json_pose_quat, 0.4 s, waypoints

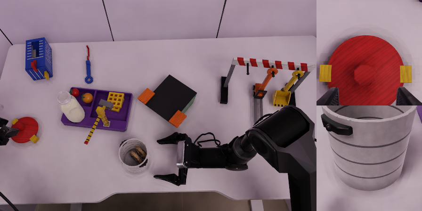R 212 21 44, 9 93 -37, 99 -11 -1, 99. L 306 478 87, 33 -25 -91, -63 -78 -1, 44. Camera -6 7 850, 44 2 -90, -1 -100 -3
{"right": {"position": [0.212, 0.021, 0.044], "rotation": [0.380, -0.617, -0.550, -0.415], "gripper": 0.099}, "left": {"position": [0.306, 0.478, 0.087], "rotation": [0.065, 0.920, -0.327, 0.204], "gripper": 0.044}}

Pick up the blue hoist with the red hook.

{"right": {"gripper": 0.100}, "left": {"position": [0.415, 0.391, 0.137], "rotation": [0.066, 0.966, -0.188, 0.163], "gripper": 0.045}}
